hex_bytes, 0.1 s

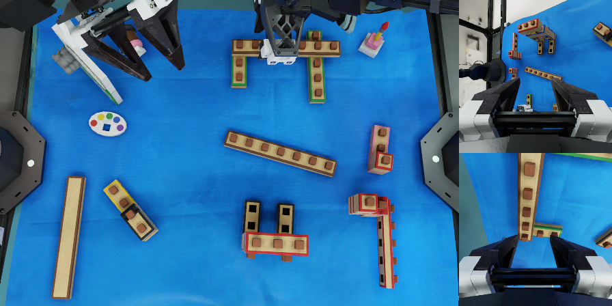R 72 692 387, -22 98 3, 11 5 -99, 52. L -84 445 216, 46 65 -60, -82 57 -1, 51. Camera 770, 1 97 23, 100 -1 0

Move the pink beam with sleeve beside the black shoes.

7FA87B7B77FB8037152E98008008008008008002F5
